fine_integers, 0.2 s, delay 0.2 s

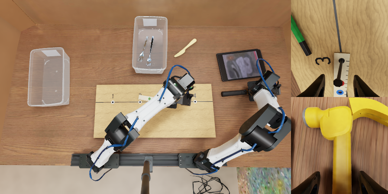R 361 -588 18, 21 -48 -85, -98 -10 -18, 49. L 303 -104 81, 4 -3 -100, -99 14 -4, 35. Camera 145 0 919, 20 2 -98, 0 -100 -2
36122,-58832,1815,20573,-19423,7382,4893,30282,-10448,8056,-20533,23649,-804,3500

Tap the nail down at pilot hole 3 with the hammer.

35450,-58321,-274,20626,-19566,6682,667,30052,-5678,11606,-26436,17335,-1191,3396
